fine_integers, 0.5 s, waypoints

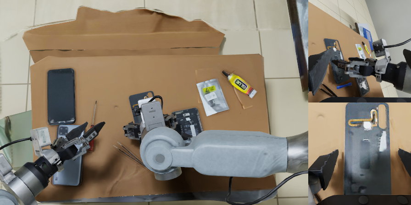R 473 -16 21, 50 5 -87, 10 -99 0, 82. L 436 113 169, 62 -75 -25, -28 -51 81, 92. Camera 118 16 1211, 32 -4 -95, -14 -99 0
47268,-1575,2106,-30051,-1510,-8069,8177,43622,11272,16942,19134,1129,8801,9220

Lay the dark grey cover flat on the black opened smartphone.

47339,-1620,580,-30043,-1545,-8094,8072,43623,11294,16933,19128,1138,8799,9220
